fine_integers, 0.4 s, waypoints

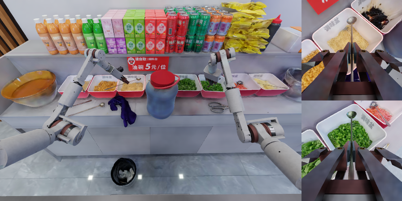R 807 -418 946, 45 -40 -80, -67 -74 0, 5. L 826 159 947, 41 -38 -83, -69 -72 0, 6. Base. Head 0 46. Camera 115 -1 1484, 70 0 -71, -1 -100 0
80651,-41797,94607,25974,-9978,8655,477,82620,15919,94681,26120,-10455,8050,576,0,0,0,1,7969

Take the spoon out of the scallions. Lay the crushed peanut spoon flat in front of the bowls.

78759,-41812,100494,25247,-9705,9843,0,80674,16002,100750,25082,-10066,9809,0,0,0,0,0,7962
